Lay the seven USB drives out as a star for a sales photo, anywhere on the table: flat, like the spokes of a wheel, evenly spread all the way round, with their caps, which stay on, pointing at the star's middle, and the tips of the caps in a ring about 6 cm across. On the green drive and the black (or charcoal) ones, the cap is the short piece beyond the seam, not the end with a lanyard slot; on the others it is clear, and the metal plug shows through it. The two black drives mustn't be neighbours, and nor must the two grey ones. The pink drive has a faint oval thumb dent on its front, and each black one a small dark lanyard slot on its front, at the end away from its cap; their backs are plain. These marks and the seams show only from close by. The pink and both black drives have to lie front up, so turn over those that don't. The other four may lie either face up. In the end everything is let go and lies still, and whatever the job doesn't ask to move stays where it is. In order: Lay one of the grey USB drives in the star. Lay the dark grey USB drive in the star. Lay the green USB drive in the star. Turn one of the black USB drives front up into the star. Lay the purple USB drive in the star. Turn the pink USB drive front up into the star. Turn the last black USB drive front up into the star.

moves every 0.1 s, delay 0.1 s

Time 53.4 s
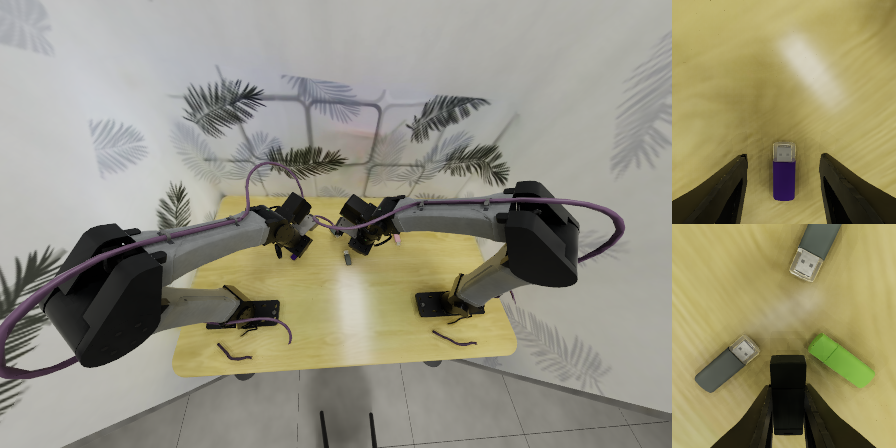C561 R521658313484598509546499589018 L473656312514597520582500443046

R508510494497499495500 L489513481492501505500
R508510494497499495500 L489514480492501505500
R508510494496499495500 L489514480492501505500
R508510494496499495500 L488514480492501505500
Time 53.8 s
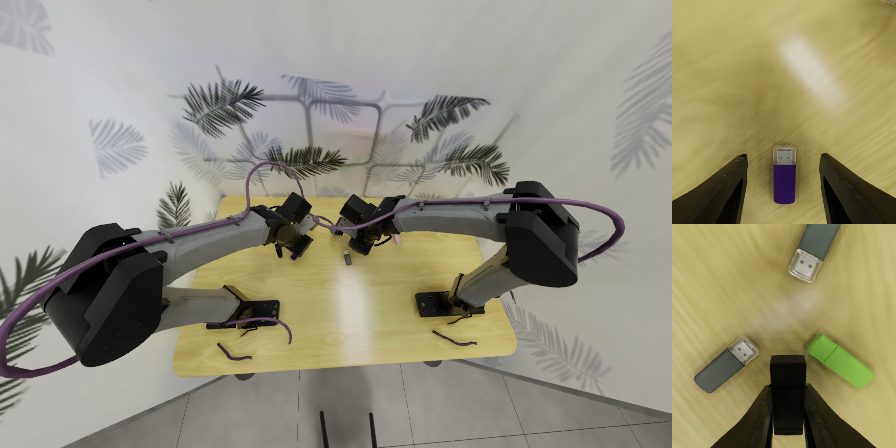C561 R521658313484598510546499589018 L473656312514597521582500443046

R508510494496499495500 L488513480492501505500
R508510494496499495500 L489513480492501505500
R508510494496499496500 L489513480492500505500
R507508494497499496500 L489513480492500505500
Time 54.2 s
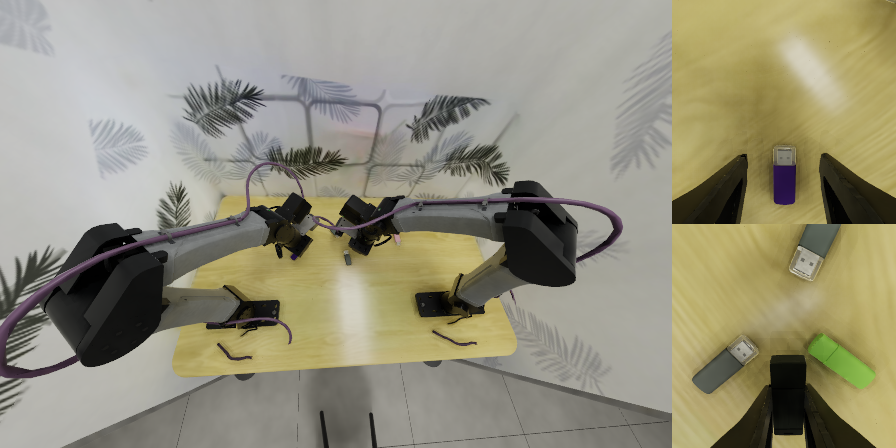C561 R522659313485599509546499589018 L473656312514597521582500442046

R506505495497499497500 L488513480492500505500
R505503496498499498500 L488513480492500505500
R504503496498500498500 L488513480492500505500
R504503496 L489513480492500505500
R504503496 L489512480492500505500
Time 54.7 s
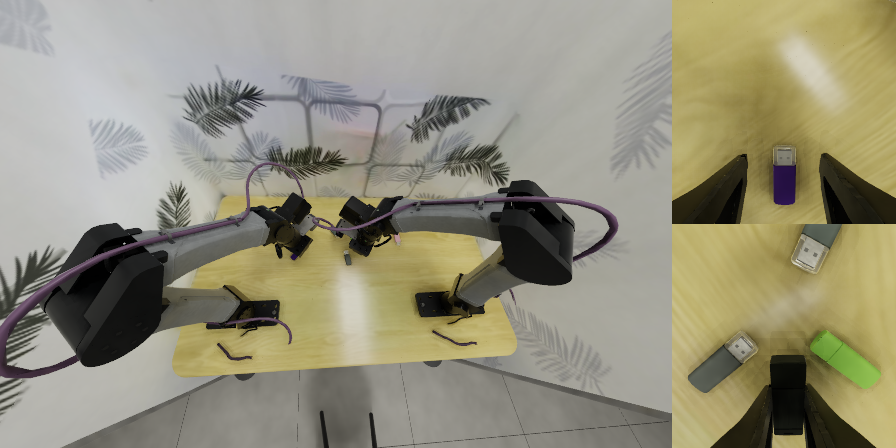C561 R522660313487599508545499589018 L473657312514597521582500442046

R504503496 L490510483493500505500
R504503496 L491509485493500504500
R504503496 L491509485493500504500
R504503497 L491509485493500504500
